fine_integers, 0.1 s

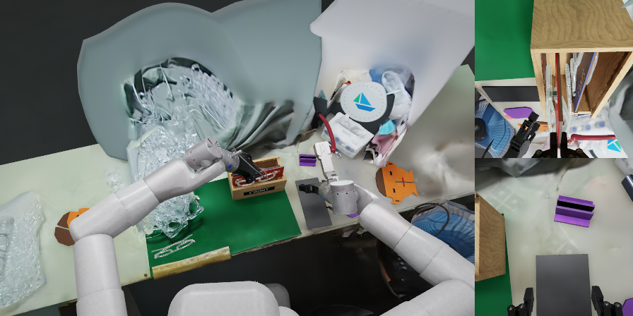R 470 -288 84, 50 5 -87, 11 -99 0, 67. L 494 -97 160, 9 -60 -80, 99 15 0, 3. Camera 73 -12 1133, 44 -2 -90, -6 -100 -1
46957,-28753,8357,-30029,-1596,-8038,6660,49405,-9716,16009,16908,19616,-5651,283

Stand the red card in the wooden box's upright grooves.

46961,-28744,8384,-30032,-1594,-8025,6700,49439,-9953,14908,17160,19930,-5368,0
